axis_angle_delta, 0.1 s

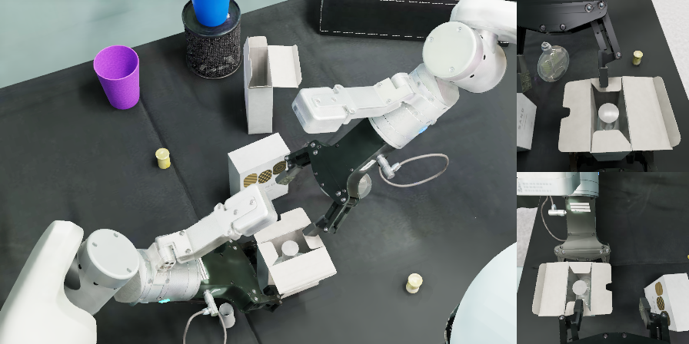R 440 -15 122, -2 71 -71, 100 3 1, 70. L 396 42 47, 2 -76 -65, -100 -3 0, 36. Camera 6 207 961, 50 -19 -85, -36 -93 0

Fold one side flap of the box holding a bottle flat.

right position: -0.2 0.4 -0.3; rotation: -0.22 0.81 0.55 0.3; gripper: 7.0
left position: 0.0 0.0 0.0; rotation: -0.95 -0.03 -0.30 0.1; gripper: 3.3
